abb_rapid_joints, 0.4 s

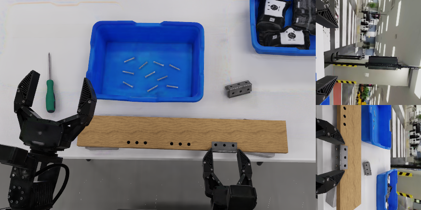R joints 27 -36 47 -120 -21 -2 -54, 272 -116 63, 88 -1 -47, -1 -100 0, 64. L joints 40 2 7 -135 11 -5 -13, 396 231 300, 98 -15 10, -15 -99 5, 104. Camera 152 5 854, 29 6 -95, 4 -100 -5
T_ROB_R: MoveAbsJ [26.9,-36.2,47.0,-119.5,-21.0,-2.0,-53.9], vmax, fine, tool0;
T_ROB_R: g_MoveTo 63.7;
T_ROB_L: MoveAbsJ [40.1,2.1,7.3,-135.0,10.9,-5.3,-12.6], vmax, fine, tool0;
T_ROB_L: g_MoveTo 104.2;

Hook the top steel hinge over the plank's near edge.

T_ROB_R: MoveAbsJ [27.0,-36.2,46.9,-119.4,-20.9,-2.1,-53.8], vmax, fine, tool0;
T_ROB_R: g_MoveTo 79.6;
